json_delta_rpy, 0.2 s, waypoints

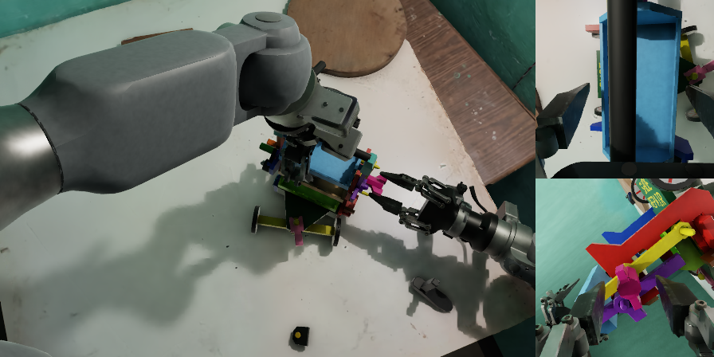R 465 -36 121, 37 93 0, -50 20 -84, 48. L 483 73 201, 6 -31 -95, -90 39 -19, 84. Camera 183 140 922, 33 2 -94, 6 -100 0

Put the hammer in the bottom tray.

{"right": {"position": {"x": -5.2, "y": -13.2, "z": -0.3}, "rotation": {"roll": -3.2, "pitch": -7.4, "yaw": 0.2}}, "left": {"position": {"x": 0.1, "y": 4.8, "z": 13.5}, "rotation": {"roll": 0.0, "pitch": -0.1, "yaw": 0.1}, "grip": 0.96}}
